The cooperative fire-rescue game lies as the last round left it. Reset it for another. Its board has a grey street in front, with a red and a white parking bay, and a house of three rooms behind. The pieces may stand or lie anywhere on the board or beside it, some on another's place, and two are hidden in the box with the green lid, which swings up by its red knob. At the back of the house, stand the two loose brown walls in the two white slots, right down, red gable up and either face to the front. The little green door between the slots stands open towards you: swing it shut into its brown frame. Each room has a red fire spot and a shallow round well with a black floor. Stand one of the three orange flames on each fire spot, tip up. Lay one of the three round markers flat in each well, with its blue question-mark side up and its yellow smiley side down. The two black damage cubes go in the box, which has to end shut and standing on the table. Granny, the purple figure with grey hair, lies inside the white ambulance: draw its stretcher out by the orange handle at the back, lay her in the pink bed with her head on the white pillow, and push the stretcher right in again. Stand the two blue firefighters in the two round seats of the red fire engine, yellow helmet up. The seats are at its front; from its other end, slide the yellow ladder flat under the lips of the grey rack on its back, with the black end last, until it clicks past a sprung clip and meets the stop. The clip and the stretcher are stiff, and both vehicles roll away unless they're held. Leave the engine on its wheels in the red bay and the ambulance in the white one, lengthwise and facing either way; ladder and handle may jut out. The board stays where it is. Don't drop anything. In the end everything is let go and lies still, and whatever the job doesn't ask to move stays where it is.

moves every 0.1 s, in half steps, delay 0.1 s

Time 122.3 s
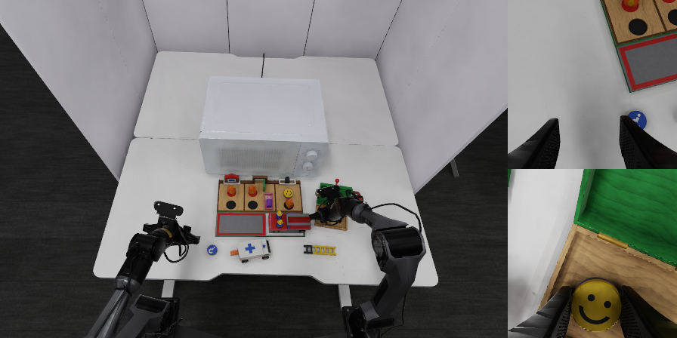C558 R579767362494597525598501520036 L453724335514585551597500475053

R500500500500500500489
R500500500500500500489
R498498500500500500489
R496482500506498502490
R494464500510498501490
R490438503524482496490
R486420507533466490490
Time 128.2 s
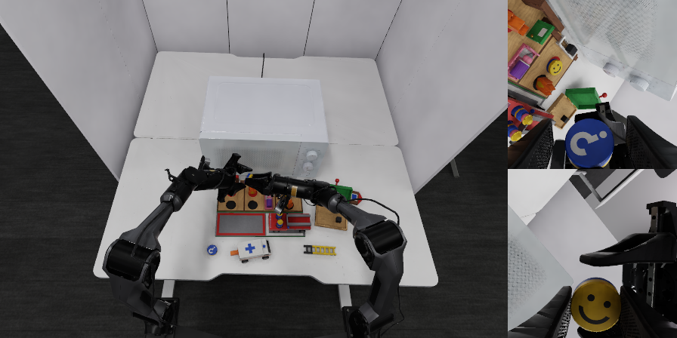C558 R504712371405514528470435430035 L504713374571559539533424556054

L500500500500500500471
L500500500500500500484
L500500500500500500490
L500500500500500500490
L500500500500500500491
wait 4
R500500500500500498517
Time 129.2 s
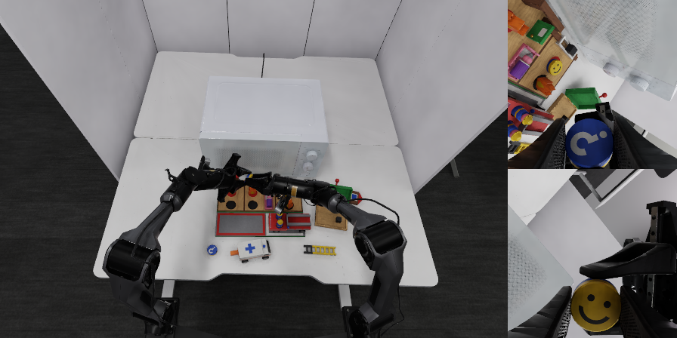C558 R504712371405514528470435430035 L504713374571559539533424556035

R500500500500500498517
R502500502500500500511
hold
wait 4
R520500497500502498500
R538498495498506498500
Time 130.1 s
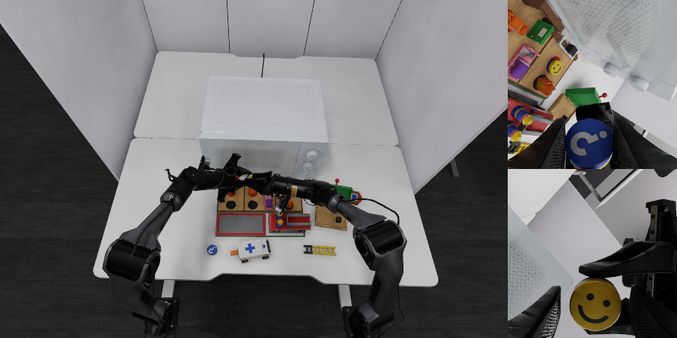C558 R504712371405514528470435430051 L504713374571559539533424556035

R565498483484520497500
R582500474470534498500
R588510464450548503500 L486490495502498500490
R590518464436560508500 L473482490504496498490
R588526464429566513500 L465484482517496511490
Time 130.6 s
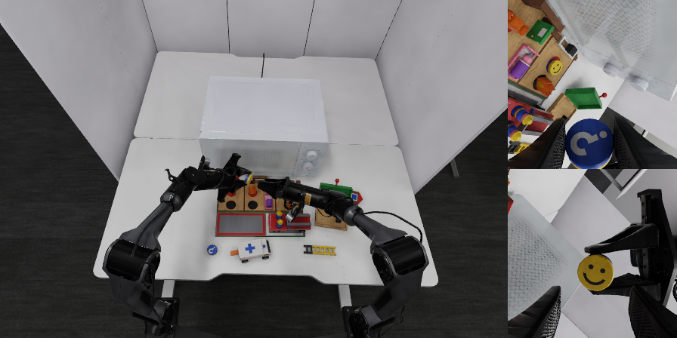C558 R519710365413521545457423453051 L503712373571558540532423555035

R586528464425568517500 L462488479528496522490
R577530461427568523500 L479524487541504541490
R575530461428568529500 L498558498548512559490
R573532461430568533500 L510580505555520568490
R573532461430568535500 L515586509557524570490
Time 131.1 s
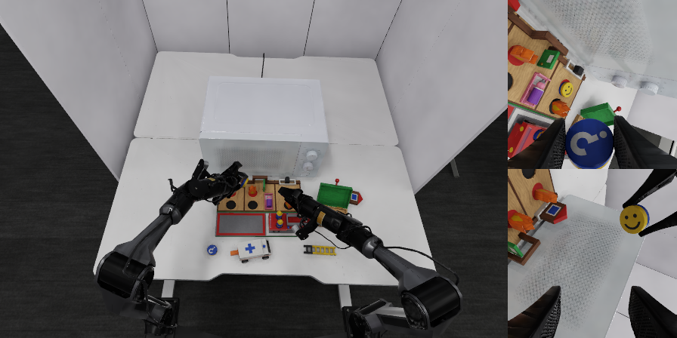C558 R535713357436536568463408514051 L501717371556563554555423532035

R571532459433568539500 L515588513559530570490
R571532459433568541500 L517582513559532568490
R569532459435566543500 L517580513561536566490
R567532457435566545500 L519578511561538564490
R565534455437566544500 L523580510560540562490
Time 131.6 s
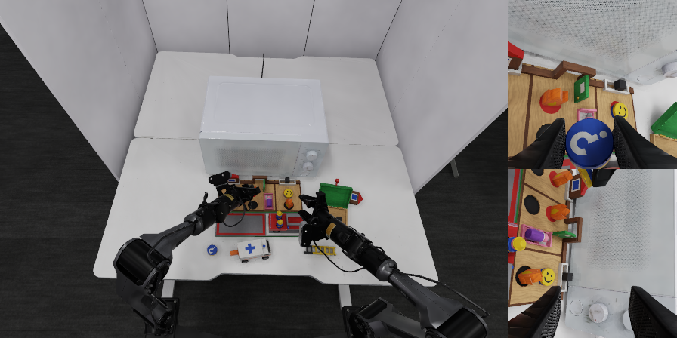C558 R549716350457551575508420559051 L506735373542561568587453488035

R565534453437566544500 L525582510558542558490
R565534453439568544500 L525582508550540549490
R565530455441570544500 L524580506543538543490
R565524457445572544500 L516574503530530532490
R567520457447574542500 L510570501520522525490
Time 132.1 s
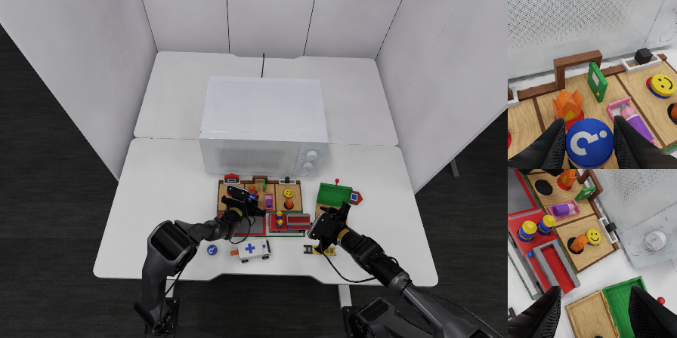C558 R562721341473569567560457568051 L510753376542552575589494455035

R565520455451572540500 L504554500507514514490
R563520456454570537500 L502542498501508508490
R557518458462562531500 L502522498
R551516460468556526500 L502506500
R540512467477544520500 L502496504
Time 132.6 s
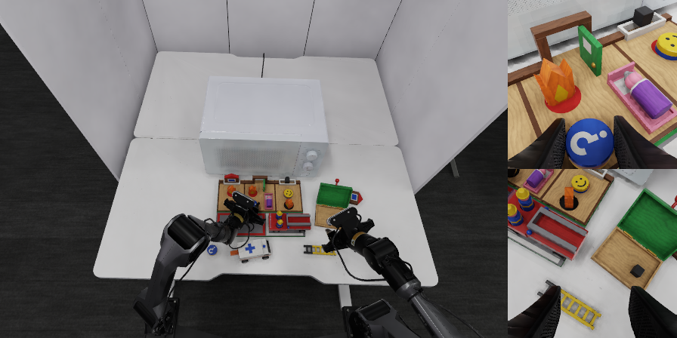C558 R574723333484582556592492538051 L510762375542554573586501450035

R530510474483534515500 L502494504
R517508485489520509500 L502494504
R509506489492510505500 L502496502
R503506492496504502500
R502504494
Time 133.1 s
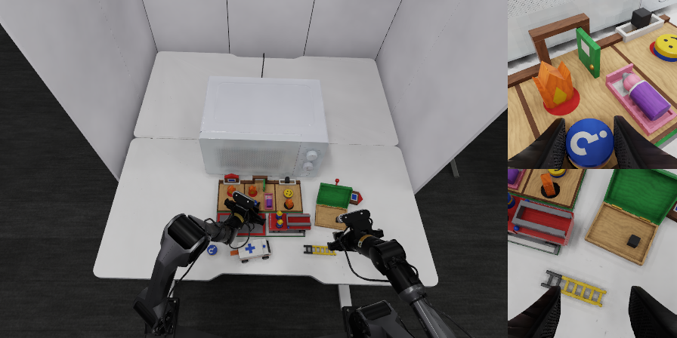C558 R578724330487584553597500524051 L511761375543553573586501449035

R502504496
R502506496
R502506496
R502504496
R500504496
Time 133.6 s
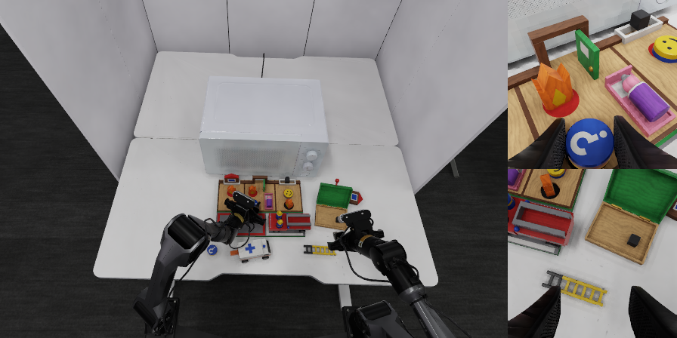C558 R578724330487584553597501523051 L511761375543553573586501449035

R500504496
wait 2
L498502500
L498504500
L498508498
L498510496
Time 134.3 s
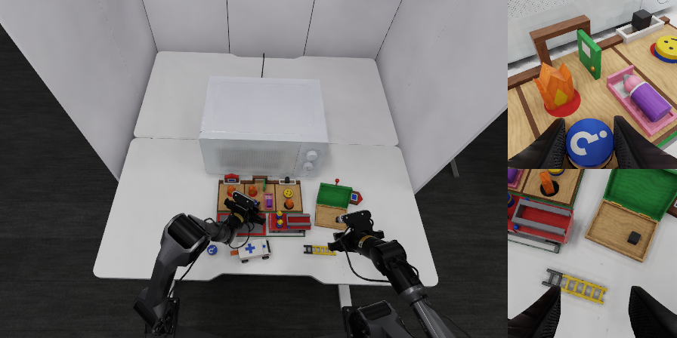C558 R578724329487584552597501523051 L511762375543553573586501449035

L500512496
L500512494502500500490
L502510496504502498490
L502506496506502498490
L502506494
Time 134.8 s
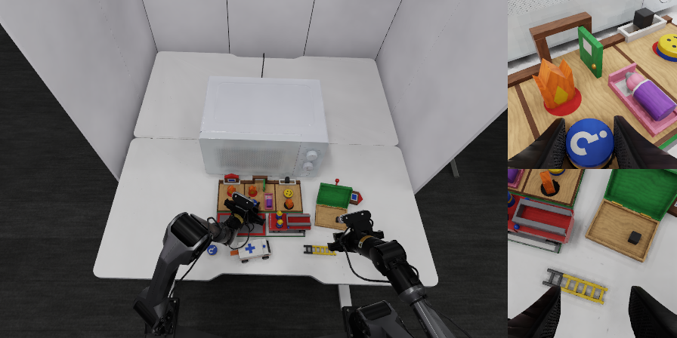C558 R578724329487584552597501523051 L511763376544550574586501449035

L500504494
L500504494
L500504494
L500504494
L500504496
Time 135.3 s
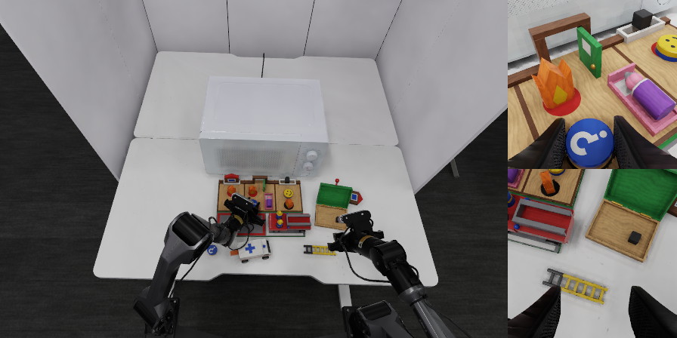C558 R578724329487584552597501523051 L511763376544549575586501449035

L500504496
hold
hold
R500500502500500500485 L500502498498500500517
R500500502500500500485 L500502498498500500517
R500500502500500500492 L500502498498500500510
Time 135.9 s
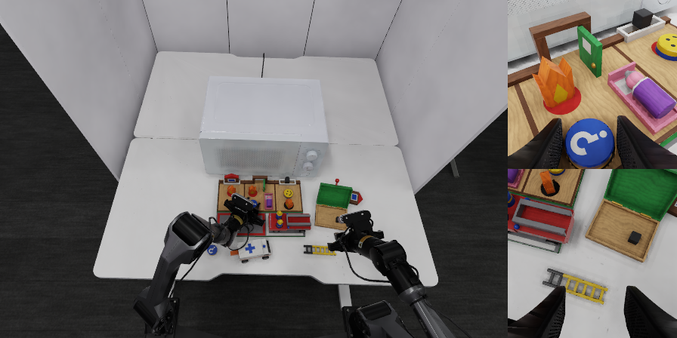C558 R578724329487584552597501523037 L511763375544549575586501449050

hold
hold
hold
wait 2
R491506515496498502500 L495486490
R484510527494498504500 L491474483
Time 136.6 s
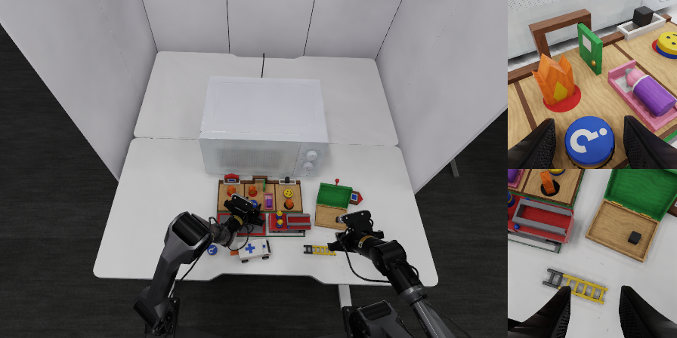C558 R578725329487584552597501523036 L510763375544550574586501449050

R468516556497498512500 L474450466498500500500
R456520581499500518500 L459430453496500500500
R442524610510502527500 L430424441484498505500
R433528625516504533500 L405428434475496510500
R429528635528508530500 L387436430467492514500
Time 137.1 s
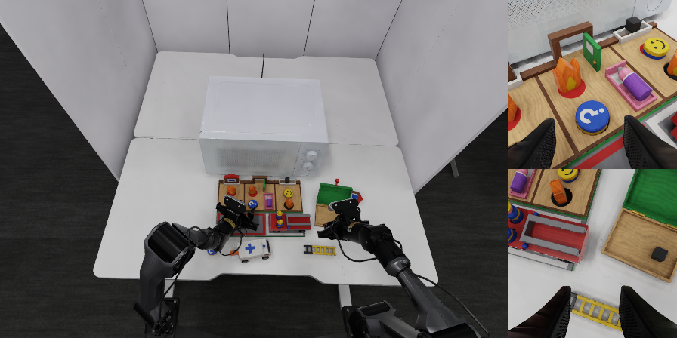C558 R569733344476584548596514524036 L501750364543556571586498449050

R428528639534512524500 L381444426463490517500
R430528641537516511500 L378446424463488519500
R432528639538520501500 L378446424463488521500
R439516625538518497500 L382448424467486522500
R460508591527518490500 L420466449479488515500
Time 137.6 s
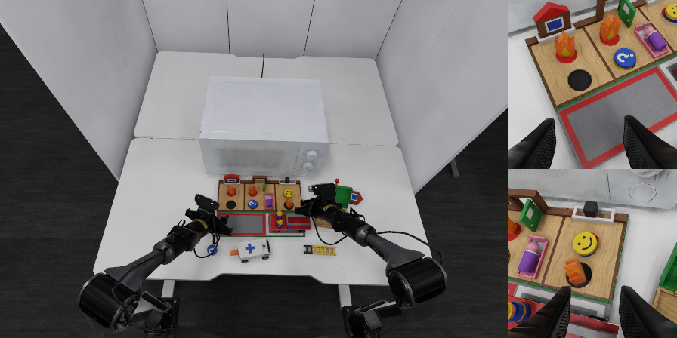C558 R554743370473570566596519519036 L476737348530577556590496457050

R464512591525520484500 L423460457481486513500
R464518591521522481500 L423452459487484511500
R461522595521524483500 L417446454487482509500
R469522578517520483500 L427454457492482507500
R481524566513518487500 L437458464496484506500
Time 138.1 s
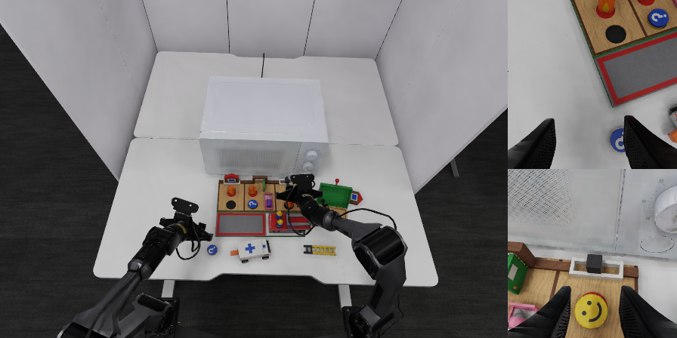C558 R545749388490563577600506508036 L460729338518585549595498469050

R491522549507514489500 L452466475500486504500
R501518538506510494500 L463470485504490502500
R504506524504506496500 L477478494504494502500
R503498514 L490484501
R503490510 L496488504
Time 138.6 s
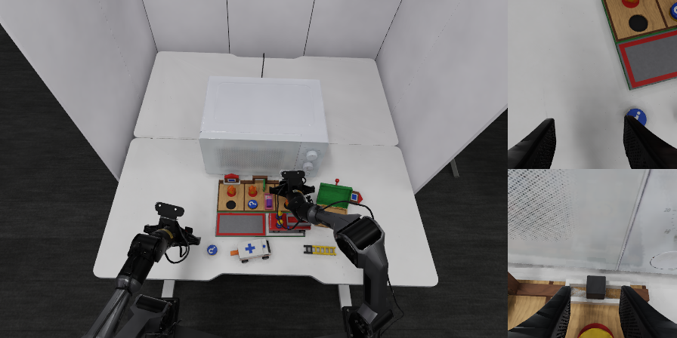C558 R544754394497562579600501502036 L454725334513586550597500475050

R503490510 L498488506
R503490508 L498488506
R503490508 L498488506
R502492506 L498490504
R502496504 L498494502
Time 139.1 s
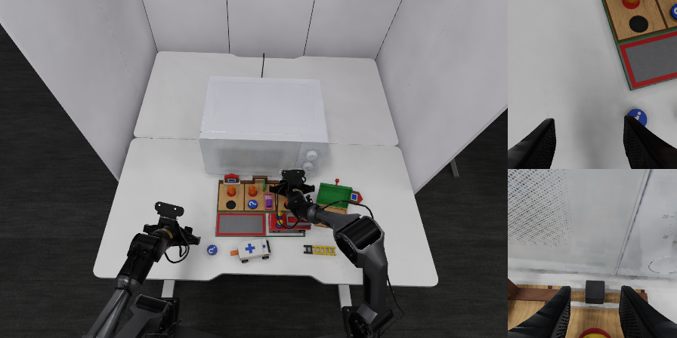C558 R544753395498561579600501502036 L453724334513585551597500475050

hold
hold
hold
R500512506500502502500
R499524514
R498536522
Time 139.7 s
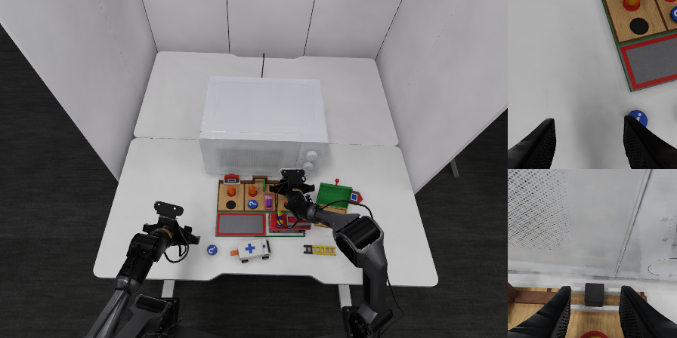C558 R544754396499561579600501501036 L453724335513585551597500475050

R498540526500502502500
R502536524
R502528522
R501516514
R501506508
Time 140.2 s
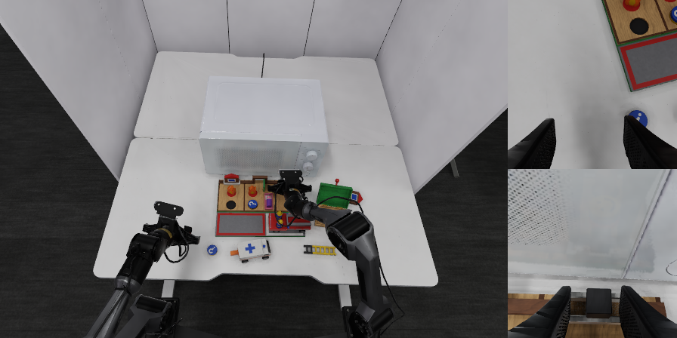C558 R544762400499561579600501500036 L453724335513585551597500475050

hold
hold
hold
R502500500500500500471
R502500500500500500471
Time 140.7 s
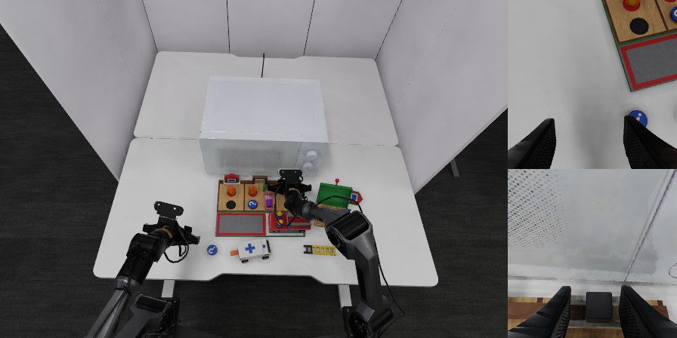C558 R544762400499561579600502500022 L453724335513585551597500475050

R500500500500500500486
R500500500500500500491
R500500500500500500491
R500500500500500500491
hold
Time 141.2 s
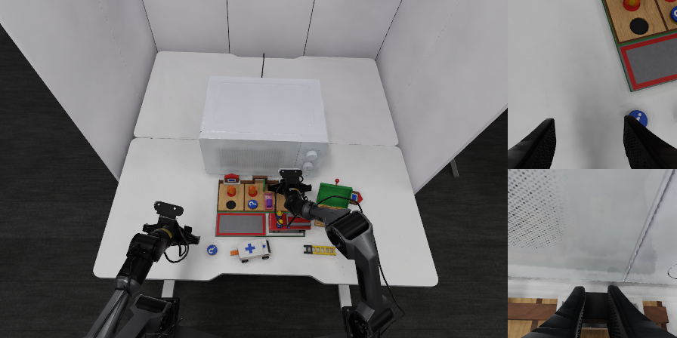C558 R544761400499561579600502500017 L453724335513585551597500475050

hold
R500484498
R498468498
R509452487
R518440477
R548460441
R572488411
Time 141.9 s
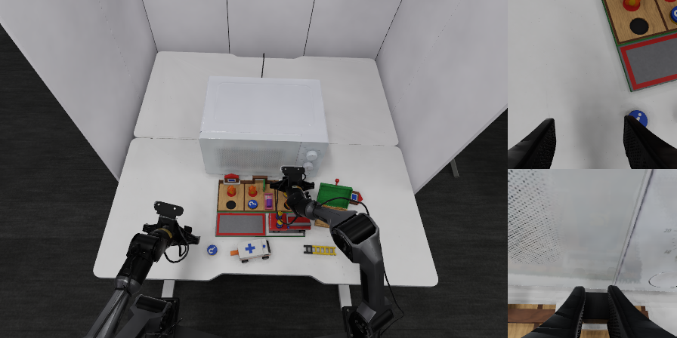C558 R547753397500559580600501499017 L453724335513585551597500475050

R591508391496496500490
R596510387
R595506391502492500490
R591502397504490502490
R578504408504488502490
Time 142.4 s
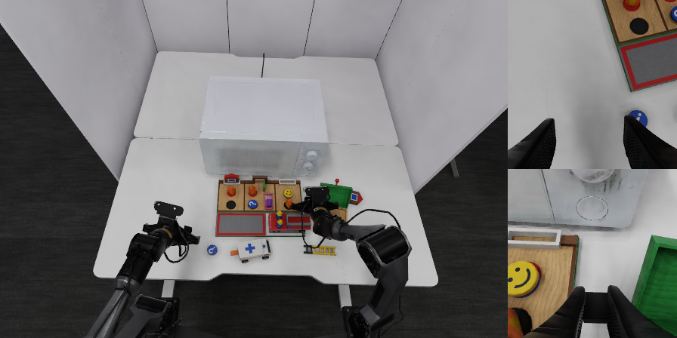C558 R568755374497562578600500503017 L453724335513585551597500475050

R567508419504490502490
R544524445502492502490
R528538464502494502490
R511540483
R505540490
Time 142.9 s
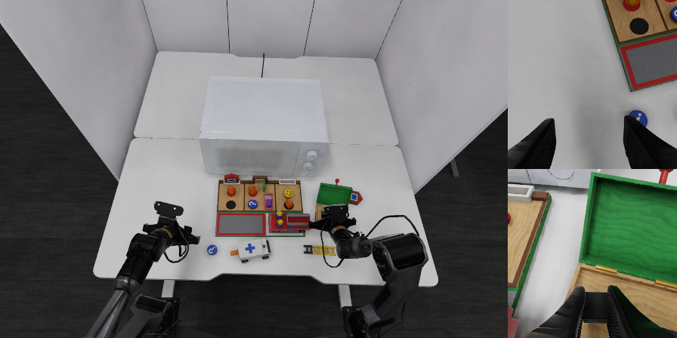C558 R577761363493561579600501508017 L453724335513585551597500475050

R501524492
R503512492
R503506492
R503504492
R503506492
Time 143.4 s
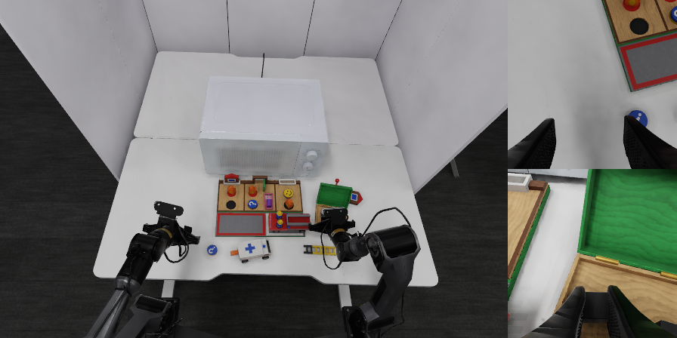C558 R577763363492560579600502509017 L453724335513585551597500475050

R503506492
R502504494
R502502496
hold
hold
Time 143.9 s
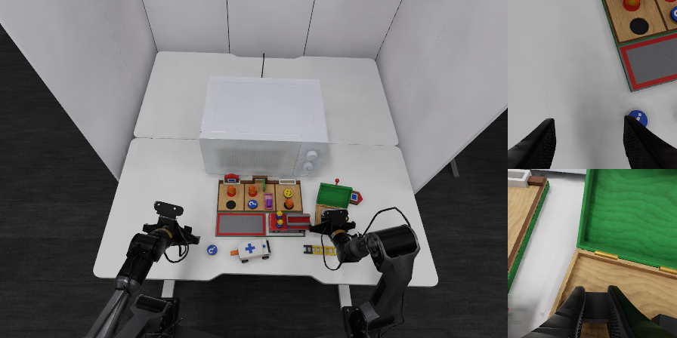C558 R577764362492561579600501509017 L453724335513585551597500475050

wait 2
R500504500
R500510500
R500514500
R500514500
R498508502
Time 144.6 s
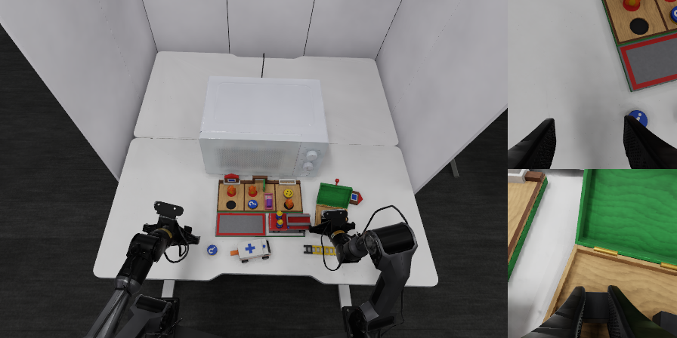C558 R578766362493561579600501508017 L453724335513585551597500475050

hold
hold
hold
R498500500502498500515
R498500500500498500515
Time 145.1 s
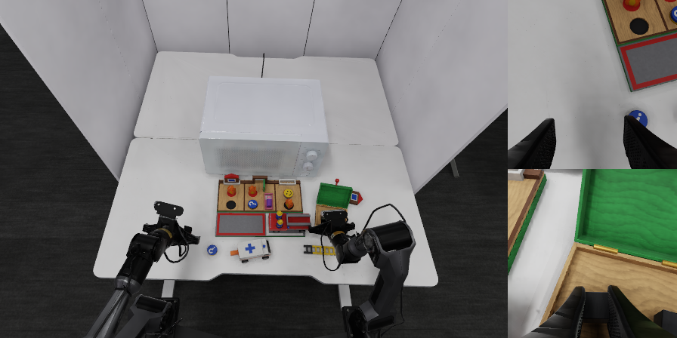C558 R578766362493561579600501508021 L453724335513585551597500475050

R500500500500500500510
hold
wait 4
R499488490502500500500
R499472480504498500500
R502442470506498502500
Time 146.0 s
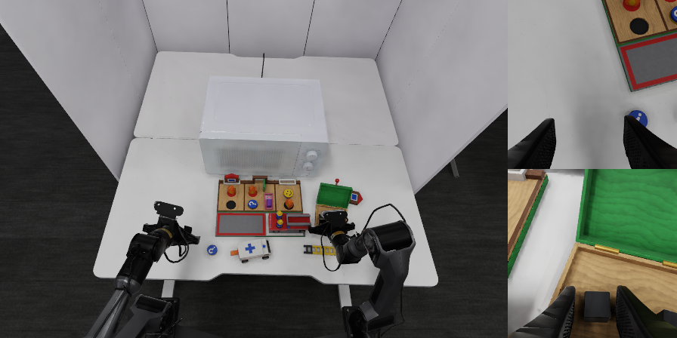C558 R578765361492560580600501508031 L453724335513585551597500475050

R505418464508498503500
R515398485504504506500
R525388508501510508500
R535412538484514507500
R542436559472516508500
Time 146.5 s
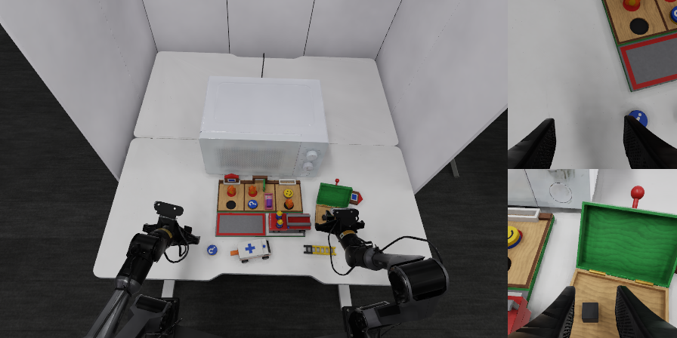C558 R581745360493557582600506504031 L453724335513585551597500475050

R549468575459514511500
R554486582451512515500
R556498586445508520500
R554504586443502522500
R550514583446496526500
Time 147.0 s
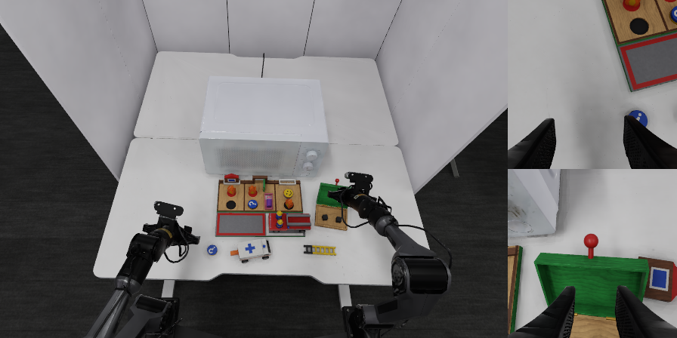C558 R593740379493580560598517490031 L453724335513585551597500475050

R547522577448490528500
R534546558452486527500
R523564541454484527500
R509572519461484523500
R503568508467486518500
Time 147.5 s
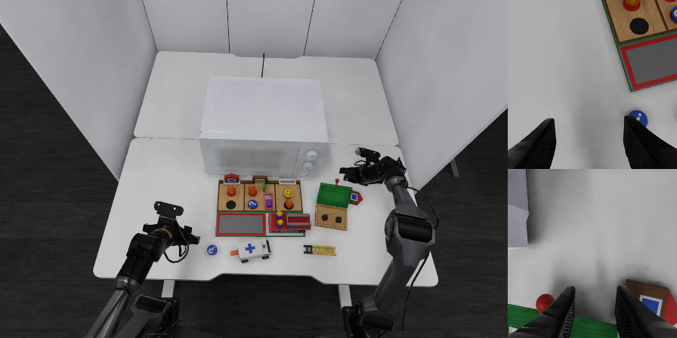C558 R601751393474592530594531487031 L453724335513585551597500475050

R498552502479490512500
R496536500488494507500
R496516500494496504500
hold
R498494504
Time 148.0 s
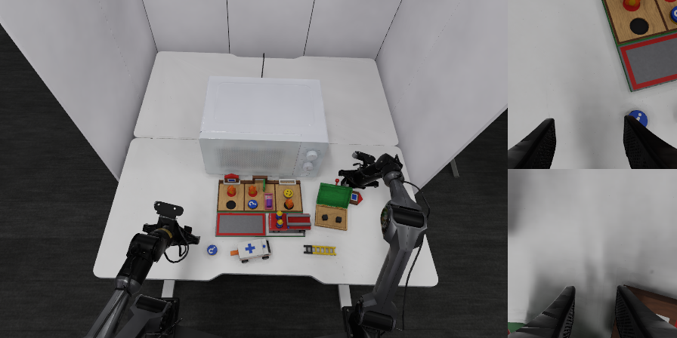C558 R601760393469593520593534487031 L453724335513585551597500475050

R498492502
R498492502
R498494500
hold
hold
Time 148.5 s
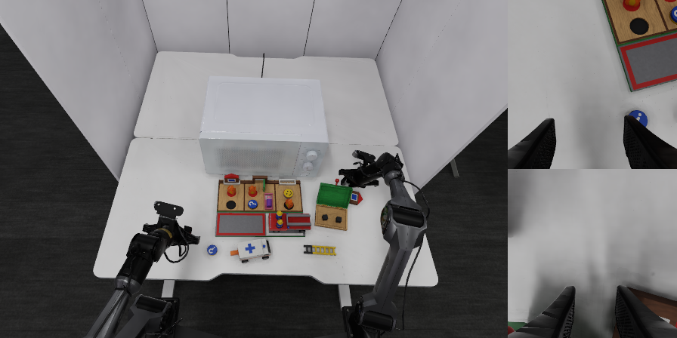C558 R601759393468593519593535488031 L453724335513585551597500475050

hold
hold
R499496490502500500478
R496494478500500500478
R496482466500500500490
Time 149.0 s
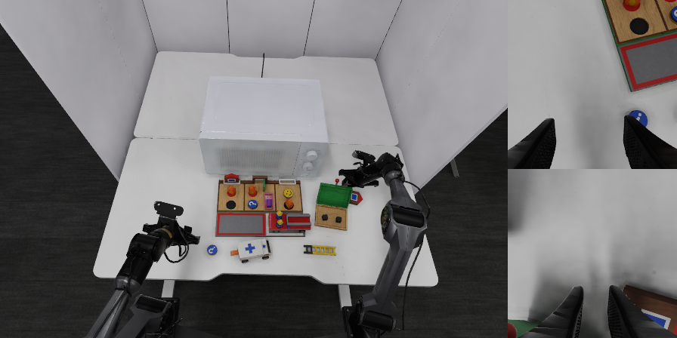C558 R601759391467593518593535488009 L453724335513585551597500475050

R493472462
R493468456
R493472454
R493476452
R493480450
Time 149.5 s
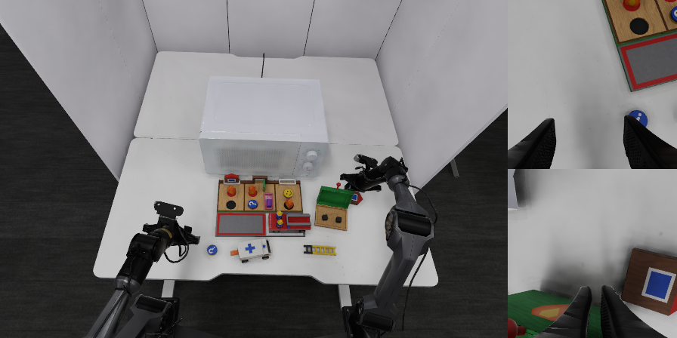C558 R599753383467593518593535488009 L453724335513585551597500475050

R492486448
R492490446
R490498447
R490502447
R490510449
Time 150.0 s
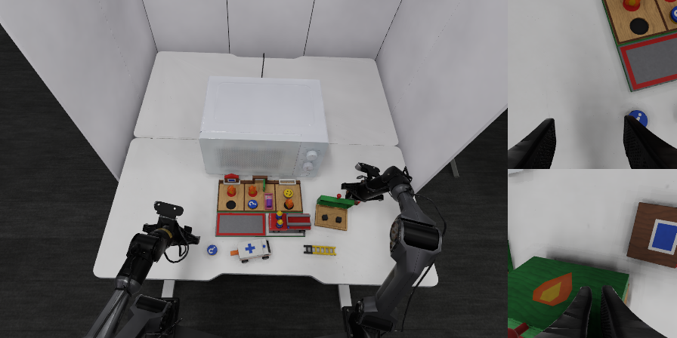C558 R597751371467593518593535488009 L453724335513585551597500475050

R493516450
R493524452
R495530454
R495538460
R496544464
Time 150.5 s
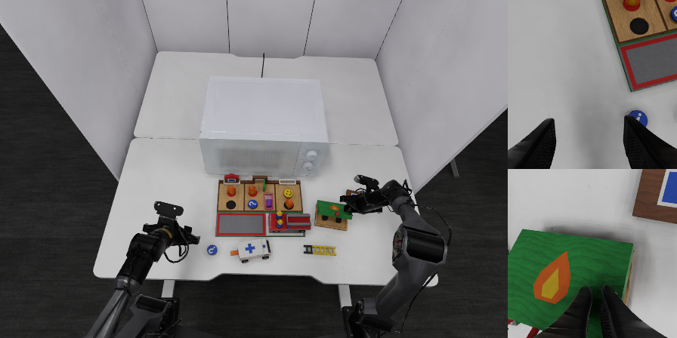C558 R595755361467592518593536488009 L453724335513585551597500475050

R498542474
R501536480
R501524488
R504516494
R504510496
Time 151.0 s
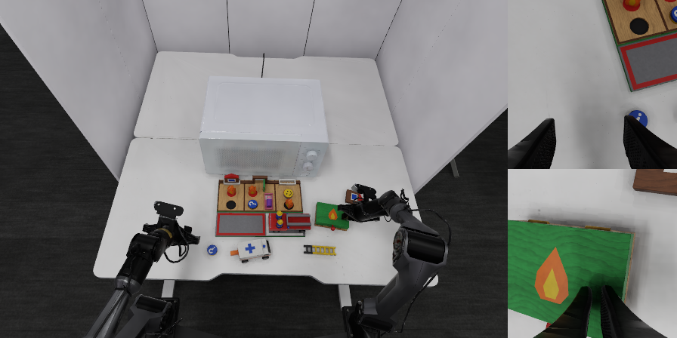C558 R594760358467592519593536489009 L453724335513585551597500475050

R504510496
R502510494
R502510494
R502508496
R502504498
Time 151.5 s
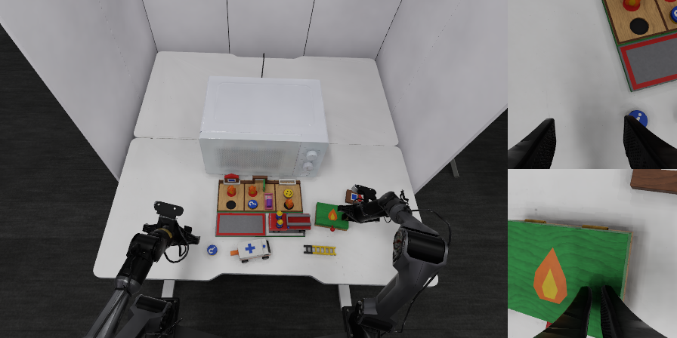C558 R595761358467592520593535489009 L453724335513585551597500475050

R500504498
hold
R498486498504500498500
R496468500508500495500
R480442507521492485500
R465420518530484476500
R428426535540470467500
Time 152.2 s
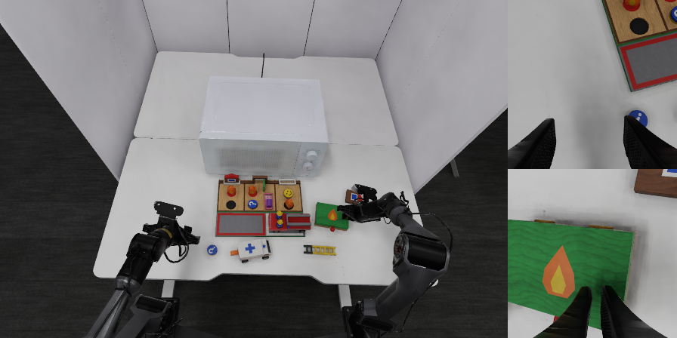C558 R592755359473592527595530494009 L453724335513585551597500475050

R399440549541460461500
R376460561546456463500
R368472565550456468500
R363476572555458480500
R361484570553460488500
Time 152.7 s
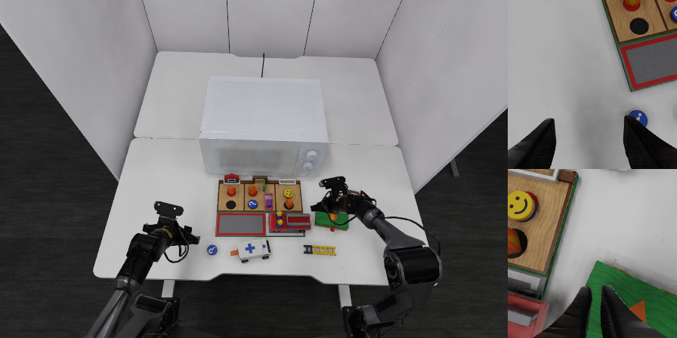C558 R568748370483586548595502530009 L453724335513585551597500475050

R356486568550462501500
R354482568547462511500
R362480568541464519500
R401478553529474518500
R397482549524474522500
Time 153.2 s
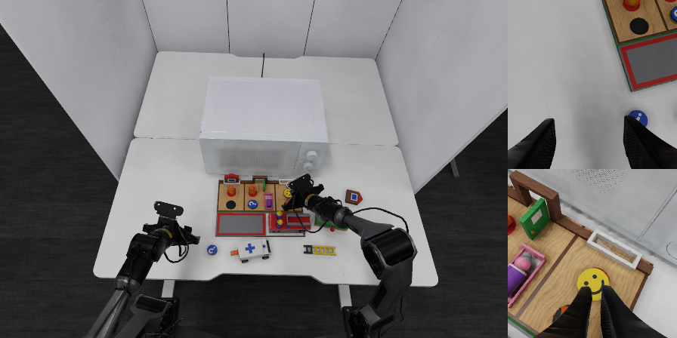C558 R543750382466569564586494551009 L453724335513585551597500475050

R403502547515474521500
R401520547512476521500
R429534539505482516500
R450540532503488510500
R468530524502494504500
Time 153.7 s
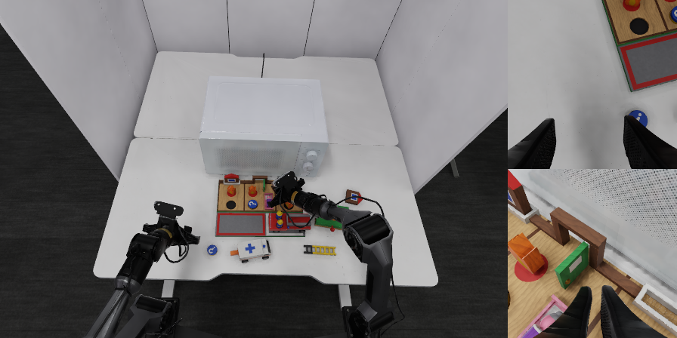C558 R528759389451562561578500562009 L453724335513585551597500475050

R475520520502496502500
R481500515
R483488513
R487486509
R488486507
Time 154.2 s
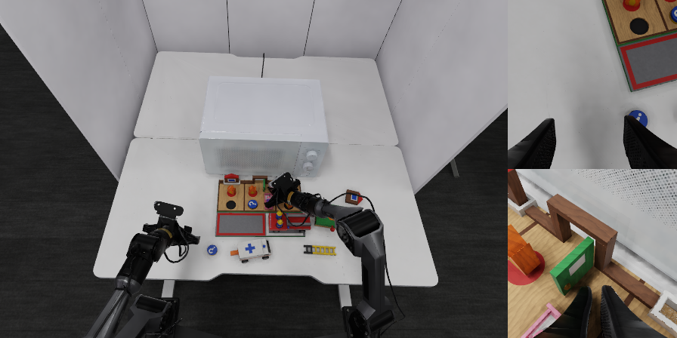C558 R527763391450562560578501563009 L453724335513585551597500475050

R488486507
R488486507
R490488505
R494490504
R498494502
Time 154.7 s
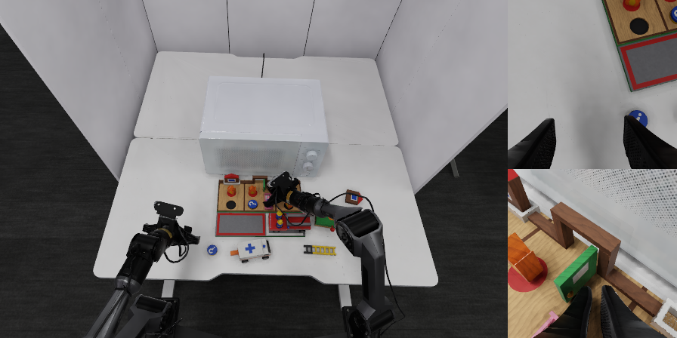C558 R525762391450561561577501563009 L453724335513585551597500475050

R500496502
hold
hold
R490498501500500500491
R482496501500500500491
R474496498
